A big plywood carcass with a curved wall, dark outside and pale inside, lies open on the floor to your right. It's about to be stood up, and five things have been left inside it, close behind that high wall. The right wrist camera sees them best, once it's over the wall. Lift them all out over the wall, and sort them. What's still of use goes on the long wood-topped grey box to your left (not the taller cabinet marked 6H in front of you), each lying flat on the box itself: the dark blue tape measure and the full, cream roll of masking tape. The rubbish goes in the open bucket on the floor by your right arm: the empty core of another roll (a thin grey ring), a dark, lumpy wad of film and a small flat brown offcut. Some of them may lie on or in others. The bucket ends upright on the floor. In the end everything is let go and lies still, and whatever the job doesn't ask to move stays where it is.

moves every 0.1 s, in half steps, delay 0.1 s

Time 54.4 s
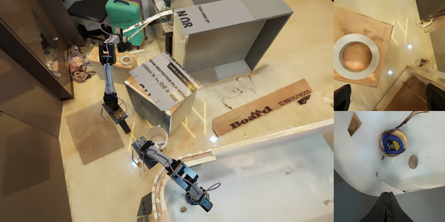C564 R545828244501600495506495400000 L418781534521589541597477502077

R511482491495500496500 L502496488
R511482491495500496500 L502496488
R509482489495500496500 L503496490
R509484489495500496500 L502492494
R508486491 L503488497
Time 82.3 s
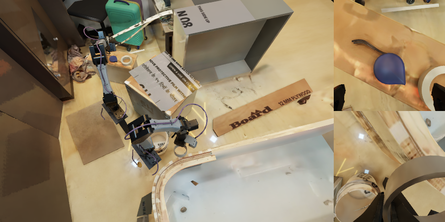C564 R523773322511594469465474410006 L373787542490583554598498521089

R393580598507484482495
R407586597515482476495 L500504500
R420590600522484471495
R428604609531488473495
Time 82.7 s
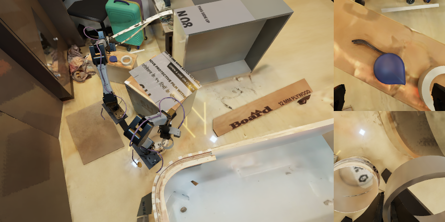C564 R501787337519594471487473405006 L373787542490583554598498521089

R432614620538492477495
R431622618545500491495
R427626614551508504495
R428614594550514519495
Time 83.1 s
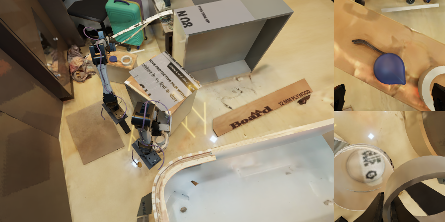C564 R486807349527594480501479402006 L373787542490583554598498521089

R430600579546514529495
R443570564539514528495
R453548552532512524495
R472522539525510516495
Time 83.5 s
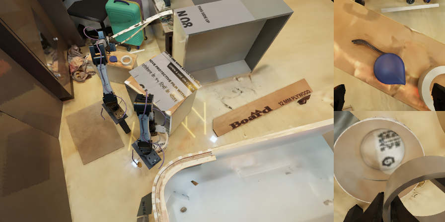C564 R477823356515598492500492400006 L373787542490583554598498521089

R485508527518508510495
R494498516512506505495
R498498506506506502495
R500498500504506501495
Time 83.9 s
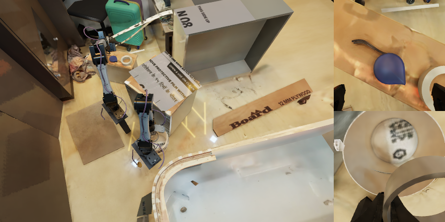C564 R474825360510599499499500400006 L373787542490583554598498521089

R501498498503506500495
hold
hold
hold
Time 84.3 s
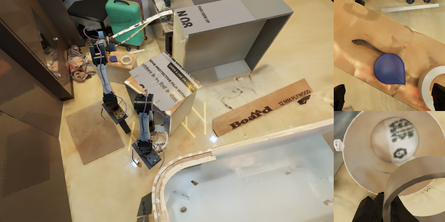C564 R474825360510600500497500400006 L373787542490583554598498521089

hold
hold
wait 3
R502518504501492493495
R506540505501484490495
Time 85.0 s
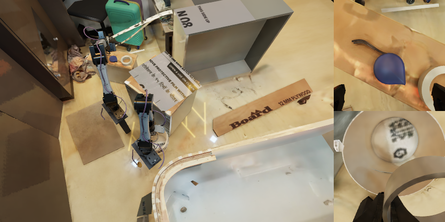C564 R474825360510600500497501400006 L373787542490583554598498521089

R512580508500472479495
R518608513499462470495
R518624526507456467495
R519624537517456467495
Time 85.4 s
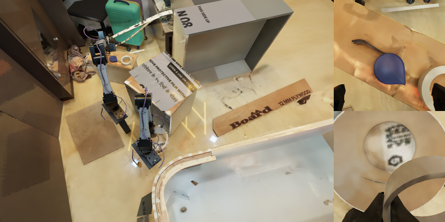C564 R474838358517598497508496400006 L373787542490583554598498521089

R519614537523466473495
R517606533527474478495
R515594526527484484495
R512586520526490488495
